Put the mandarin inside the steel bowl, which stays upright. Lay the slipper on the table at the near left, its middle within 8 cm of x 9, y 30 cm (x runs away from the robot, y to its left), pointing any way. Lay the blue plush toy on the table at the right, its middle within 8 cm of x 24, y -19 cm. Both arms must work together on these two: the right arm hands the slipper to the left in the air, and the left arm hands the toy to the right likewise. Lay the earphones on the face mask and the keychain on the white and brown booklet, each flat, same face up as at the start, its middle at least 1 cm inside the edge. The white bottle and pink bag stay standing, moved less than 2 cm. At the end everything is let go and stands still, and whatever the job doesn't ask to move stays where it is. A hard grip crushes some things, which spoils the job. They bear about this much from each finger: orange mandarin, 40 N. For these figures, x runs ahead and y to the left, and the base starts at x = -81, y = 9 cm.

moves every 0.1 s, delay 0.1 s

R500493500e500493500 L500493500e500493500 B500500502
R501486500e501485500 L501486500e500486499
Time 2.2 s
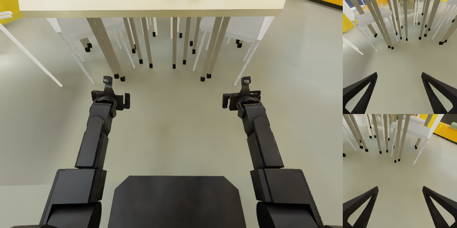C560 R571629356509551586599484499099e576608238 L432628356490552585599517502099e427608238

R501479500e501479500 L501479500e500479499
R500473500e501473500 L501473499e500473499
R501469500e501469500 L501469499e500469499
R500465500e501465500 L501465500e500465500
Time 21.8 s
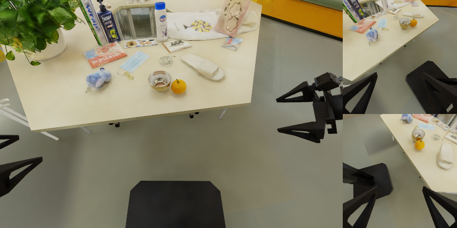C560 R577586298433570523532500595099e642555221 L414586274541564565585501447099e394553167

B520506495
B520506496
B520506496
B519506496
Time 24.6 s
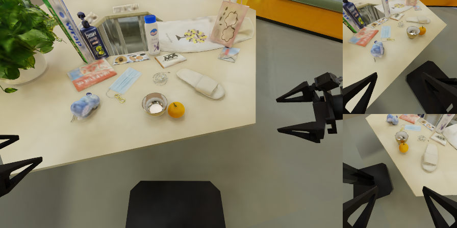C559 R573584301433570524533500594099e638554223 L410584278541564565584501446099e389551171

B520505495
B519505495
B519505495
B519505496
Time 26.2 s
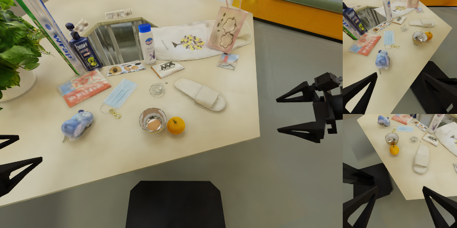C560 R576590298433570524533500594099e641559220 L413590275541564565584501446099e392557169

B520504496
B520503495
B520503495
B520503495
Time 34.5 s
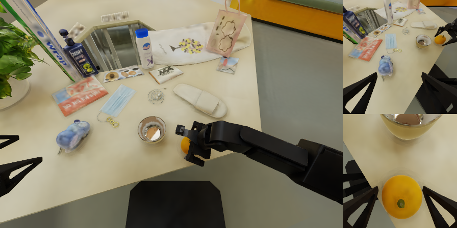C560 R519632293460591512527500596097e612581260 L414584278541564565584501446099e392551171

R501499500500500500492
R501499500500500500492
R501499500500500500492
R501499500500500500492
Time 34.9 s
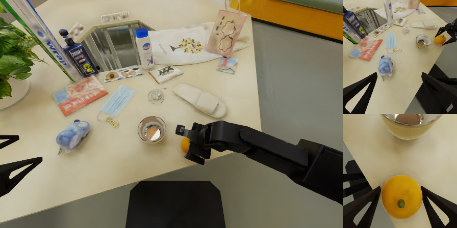C560 R519632293460591512527500596085e612581260 L414584278541564565584501446099e392551171

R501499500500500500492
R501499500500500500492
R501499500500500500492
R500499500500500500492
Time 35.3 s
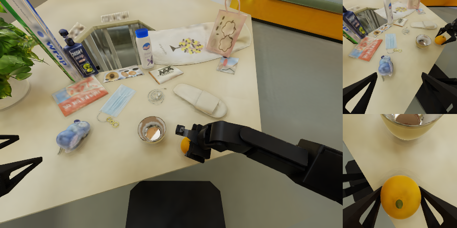C560 R518632293459591512527500596076e612581260 L414584278541564565584501446099e392551171

R500499500500500500495
R500499500500500500495
R500499500500500500506
hold
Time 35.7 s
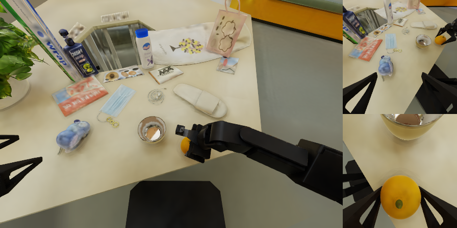C560 R518632293459591512527500596076e612581260 L414584278541564565584501446099e392551171

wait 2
R500496500
R499493501
R497479501
R496466503
R489451506502499503500
R486440513504499504500
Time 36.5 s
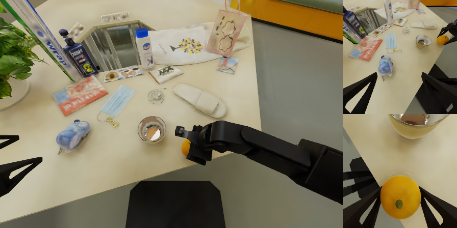C560 R519626289463593506527504596076e610581262 L414584278541564565584501446099e392551171

R475446519506499504500
R464457518505499505500
R451473519503499505500e461500539
R447484523502499503500e456496543
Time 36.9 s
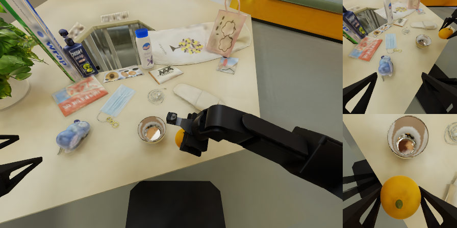C560 R508612295459591510528502596076e602581271 L414584278541564565584501446099e392551171

R445495526
R441498525
R451499521
R463497521e466486527
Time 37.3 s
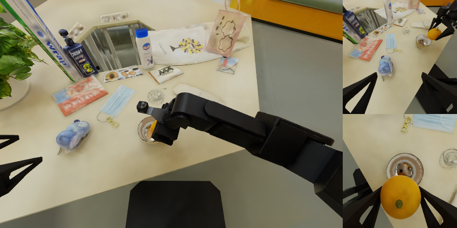C560 R487613303459591508526503597076e586581283 L414584278541564565584501446099e392551171

R480496516e484482523
R491495511
R494493505
R494492502
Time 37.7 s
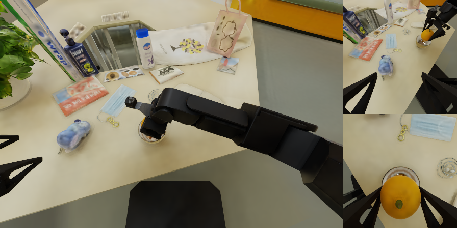C560 R483614307460591510527501596076e579579288 L414584278541564565584501446099e392551171

R495491502
R495491502
R495491502
R495491502
R496492503
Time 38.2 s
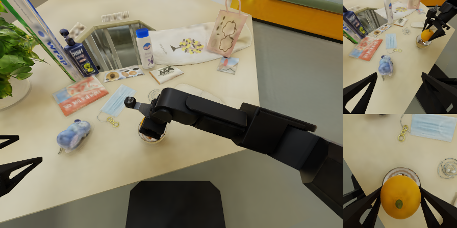C560 R482613306460591510527501596076e579579288 L414584278541564565584501446099e392551171

R498495502
R499497500
R500498500
R499498500
R499498500
R499498500
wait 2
R501501500
R501504500
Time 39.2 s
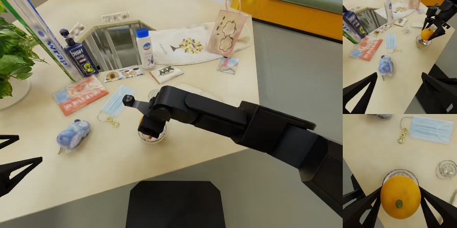C560 R481612307459591511527501596076e578578289 L414584278541564565584501446099e392551171

R503514499
R505525499e506499498
R508531500e506500497
R510532499499501497500
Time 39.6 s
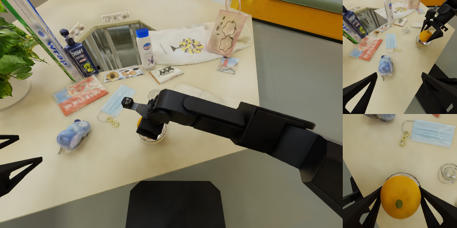C560 R479615306456589511525501597076e578578289 L414584278541564565584501446099e392551171

R510524502500502498500
R511520500499502497500
R509514497498501497500
R508510499
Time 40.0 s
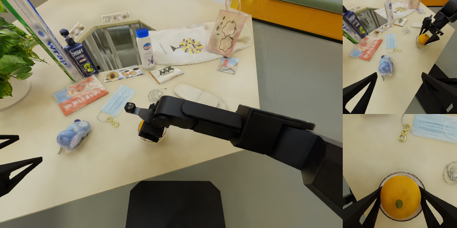C560 R480621307457590511525500597076e578579289 L414584278541564565584501446099e392551171

R507508499
R507508499
R507507499
R507507499
R506506499
R505504499
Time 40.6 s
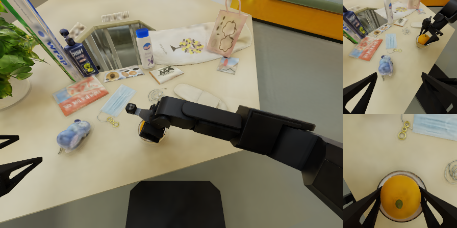C560 R481623307458590511526501597076e578579288 L414584278541564565584501446099e392551171

R502501500
hold
hold
hold
R500499500500500500514
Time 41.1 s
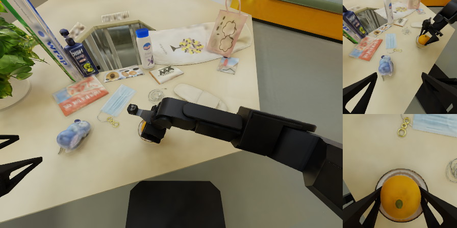C560 R481623307458590511526501597076e579579288 L414584278541564565584501446099e392551171

R500499500500500500506
hold
hold
hold
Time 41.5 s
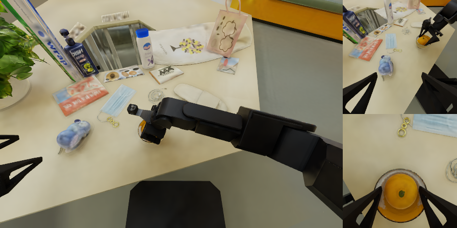C560 R481623307458590511526501597082e579579288 L414584278541564565584501446099e392551171

hold
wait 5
R501496500
R501493500
R501476500
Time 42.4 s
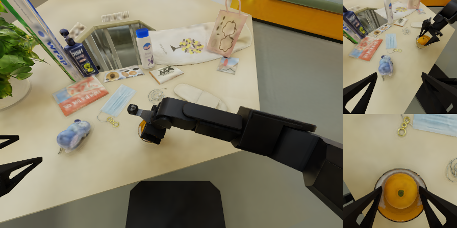C560 R482623307459591510526501597082e579579288 L414584278541564565584501446099e392551171

R501461500
R500447503502501504500
R502442508504504504500
R510458509506509504500e512483510
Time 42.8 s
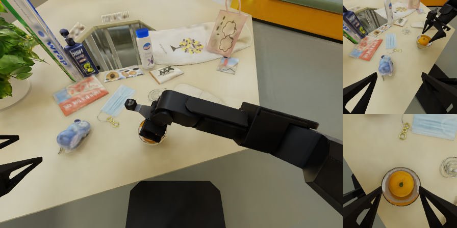C560 R484610306461591511529501596082e581577290 L414584278541564565584501446099e392551171

R515474509507514505500e516487504
R528490512509521502500
R530498509509525503500
R529504502507527505506
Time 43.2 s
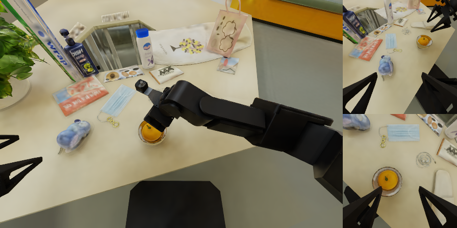C560 R494603315464585537559490580082e586576288 L414584278541564565584501446099e392551171

R530506502507528505506
R529504505507528505506e503514483
R528504506507528505500e498512485
R528504507508528503500
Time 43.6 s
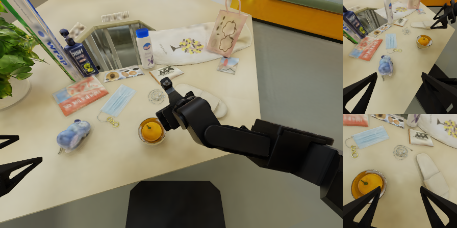C560 R507603319480576562588487545089e587584279 L414584278541564565584501446099e392551171

R527508506507530504500
R526511509507530504505
R523509510507530505505
R528507514508532505506e473532458
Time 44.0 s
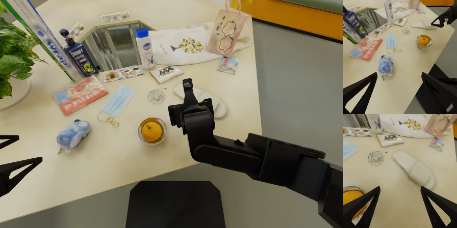C560 R521605323507565575599488501093e583592270 L414584278541564565584501446099e392551171

R530510514506532505500e468533453
R529514510504530506500
R529510514506528505500
R527518519505521503500e479507488
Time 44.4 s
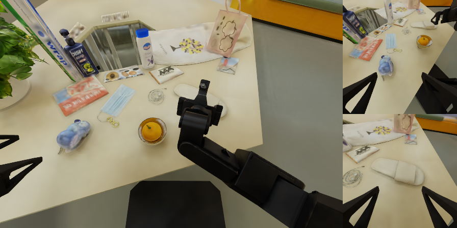C560 R532608326532559574593496464096e575601258 L414584278541564565584501446099e392551171

R521531519502515502500e485503495
R515540511498509501500
R511537513498503500500
R505515514e494502495
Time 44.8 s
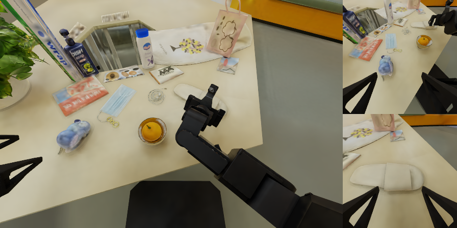C560 R539621332542559568584502446096e570602256 L414584278541564565584501446099e392551171

R506501510502500497500e488507484
R502506498498504503500
R494506496498501503500
R496500500
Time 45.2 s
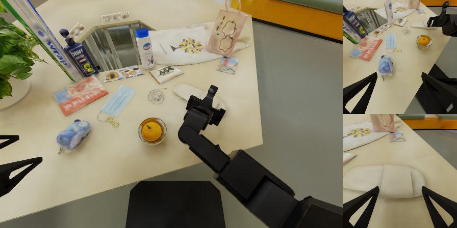C560 R542624335545556570585499447096e569603254 L414584278541564565584501446099e392551171

R496500500
R497499500
R497499500
R497499500
